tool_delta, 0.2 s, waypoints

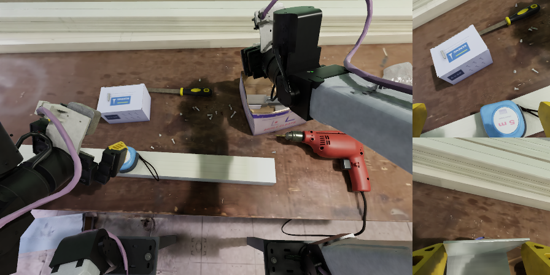R 130 368 395, -5 49 87, 97 -19 16, 62. L -231 366 168, 15 62 77, 91 23 -35, 94. Camera 552, -2 91 41, 100 3 0

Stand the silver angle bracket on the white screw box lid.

R515435495515504492498 L512462482502484482501
